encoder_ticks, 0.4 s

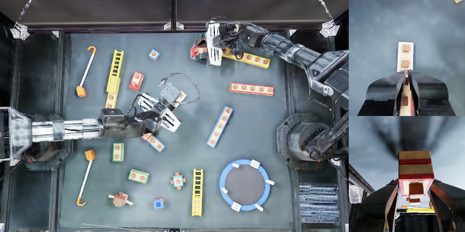R joints -51 23 11 38 40 104, 327 -80 35, 2 51 -86, -100 0 -2, 31. L joints 7 14 21 39 35 -75, 127 11 71, 41 -38 -83, -63 -78 4, 0. Camera 0 -7 853, 11 1 -99, 0 -100 -1
1471,2313,2170,2480,2498,3227,31,2126,2206,2281,2497,2446,1199,0

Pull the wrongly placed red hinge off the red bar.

1472,2330,2180,2481,2492,3217,0,2126,2206,2281,2497,2446,1199,0
